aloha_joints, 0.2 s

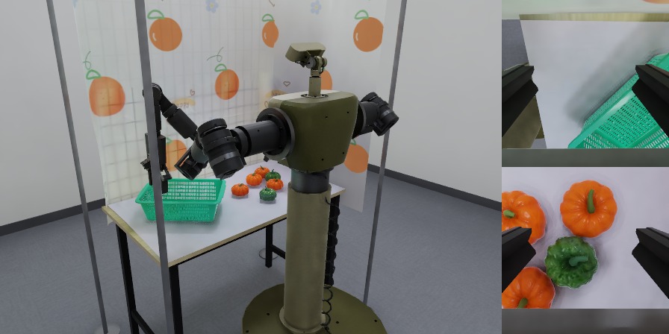R joints -55 94 101 -105 0 121 -25, 530 -291 120, 33 11 -94, 30 -95 -1, 78. L joints -144 -108 -121 112 -116 139 -26, 337 430 211, 0 3 -100, 100 -1 0, 78. Camera -824 960 746, 72 -60 -34, -64 -77 0
[-2.510, -1.878, -2.110, 1.962, -2.033, 2.422, -0.450, 1.00, -0.952, 1.639, 1.755, -1.837, -0.005, 2.118, -0.440, 1.00]

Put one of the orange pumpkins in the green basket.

[-2.510, -1.878, -2.110, 1.962, -2.033, 2.422, -0.450, 1.00, -0.952, 1.638, 1.752, -1.837, -0.005, 2.118, -0.440, 0.98]
